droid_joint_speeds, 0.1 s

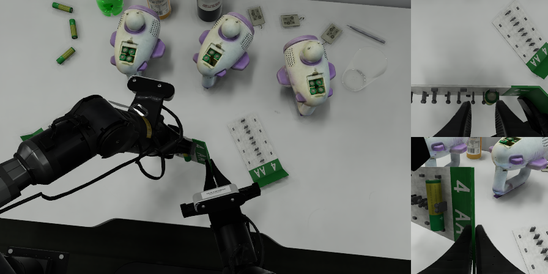R joints 79 108 -28 62 -62 -17, 236 -24 125, 87 37 -32, 39 -92 1, 1. L joints -41 91 -64 -8 46 -27, 265 50 173, 17 -32 -93, -20 -94 28, 19. Camera 101 -30 863, 25 3 -97, 12 -99 0

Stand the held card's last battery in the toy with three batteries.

[0.00, 0.00, 0.00, 0.00, 0.00, 0.00, 1.00, 0.01, 0.00, -0.01, -0.02, 0.01, 0.03, 0.81]
